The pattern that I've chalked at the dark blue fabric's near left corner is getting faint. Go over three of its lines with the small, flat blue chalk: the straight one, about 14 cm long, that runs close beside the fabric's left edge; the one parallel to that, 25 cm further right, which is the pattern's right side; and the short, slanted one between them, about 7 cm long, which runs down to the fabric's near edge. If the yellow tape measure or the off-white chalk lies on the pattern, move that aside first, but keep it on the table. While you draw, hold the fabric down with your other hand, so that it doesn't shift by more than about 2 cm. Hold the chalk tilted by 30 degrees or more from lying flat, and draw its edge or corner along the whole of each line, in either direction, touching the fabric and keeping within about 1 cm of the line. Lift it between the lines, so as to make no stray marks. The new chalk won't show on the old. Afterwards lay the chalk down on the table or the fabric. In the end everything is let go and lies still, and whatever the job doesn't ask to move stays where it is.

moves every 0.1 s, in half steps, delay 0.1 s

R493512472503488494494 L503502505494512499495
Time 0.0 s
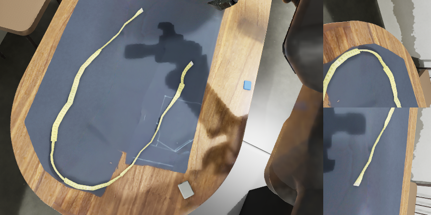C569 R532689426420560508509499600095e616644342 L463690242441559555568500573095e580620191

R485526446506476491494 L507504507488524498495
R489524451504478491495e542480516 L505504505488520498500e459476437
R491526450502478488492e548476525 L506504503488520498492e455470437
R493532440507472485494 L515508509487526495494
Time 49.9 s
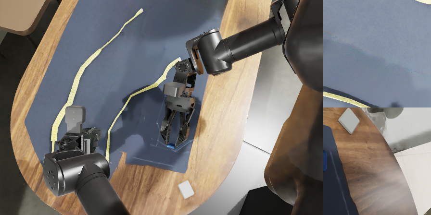C569 R505726304480552417410524537027e588642366 L440735322504584555600500493000e492637235

R419482475495516507490
R420488473495516505490
R422486473495514505490
R419486475495514505490
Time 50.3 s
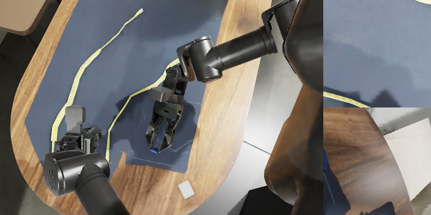C569 R492727300470551419414523546027e581644361 L440735322504584555600500493000e492637235

R415488474495516505490
R422488473495516505490
R437492478495508505490
R448500482497502506490
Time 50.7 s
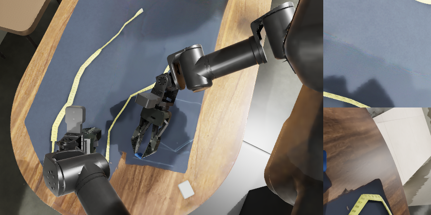C569 R479728297462550422419523554027e573645354 L440735322504584555600500493000e492637235

R463500489e453490491
R477498490e467490500
R486500497
R488502500
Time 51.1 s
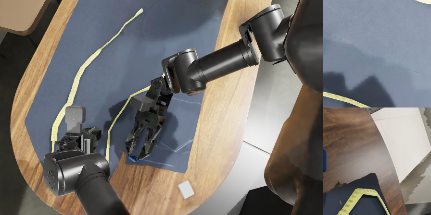C569 R475730295461548421419523554027e566644352 L440735322504584555600500493000e492637235

R496502499
R504500499
R517500497
R528500493
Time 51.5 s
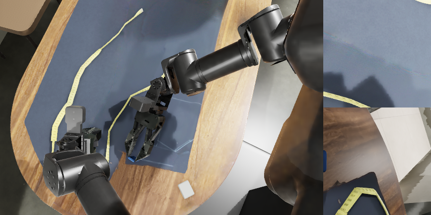C569 R475730295460548422419522554027e566643352 L440735322504584555600500493000e492637235

R534502490e529502522
R537502488e528500523
R539504489
R539502489
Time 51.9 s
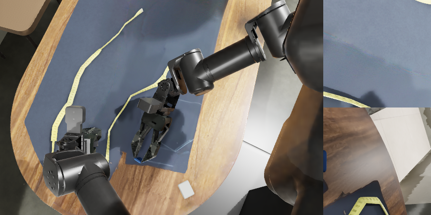C569 R481730294460548422419521555027e573644356 L440735322504584555600500493000e492637235

R539502489
R539504489
R539504489
R539504489
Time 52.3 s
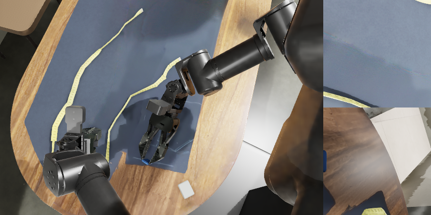C569 R487730292460548422419521555027e578644358 L440735322504584555600500493000e492637235

R539504489
R541504489
R541504487
R541504487
